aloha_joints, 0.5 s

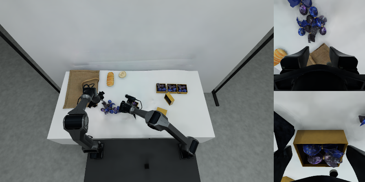R joints 54 149 -118 -27 65 96, 339 76 36, 38 -19 -91, 43 90 -1, 99. L joints 1 98 -61 4 51 -51, 327 318 158, 13 3 -99, -77 64 -8, 47. Camera -116 29 1141, 48 0 -88, 0 -100 0
[0.011, 1.712, -1.070, 0.062, 0.884, -0.895, 0.47, 0.941, 2.602, -2.051, -0.477, 1.126, 1.676, 0.99]

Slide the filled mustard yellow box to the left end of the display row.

[0.011, 1.712, -1.070, 0.062, 0.884, -0.895, 0.48, 0.935, 2.630, -2.062, -0.488, 1.097, 1.682, 0.83]
